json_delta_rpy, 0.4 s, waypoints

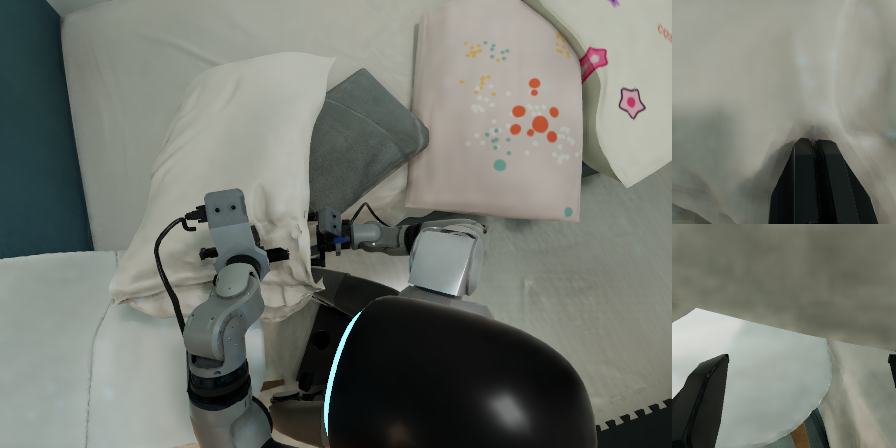R 247 -166 618, 95 32 1, 32 -94 -10, 78. L 284 -142 741, 31 -67 -67, -90 -44 2, 0. Camera 105 -31 1261, 8 -29 -95, -96 -27 0

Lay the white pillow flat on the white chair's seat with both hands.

{"right": {"position": {"x": 6.8, "y": 29.6, "z": -3.9}, "rotation": {"roll": -1.2, "pitch": -0.7, "yaw": 1.0}, "grip": 1.00}, "left": {"position": {"x": -8.4, "y": 23.7, "z": -17.7}, "rotation": {"roll": 1.4, "pitch": 2.2, "yaw": -0.7}}}
